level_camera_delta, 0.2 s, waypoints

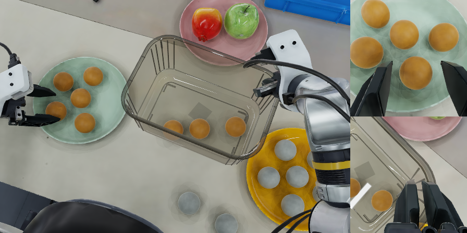R 164 577 290, -23 81 54, 92 1 38, 7. L -234 643 275, 74 64 18, 28 -5 -96, 51. Camera 695, 0 93 37, 100 0 0

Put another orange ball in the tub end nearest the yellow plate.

R500500500500500500493 L503516500500500501501
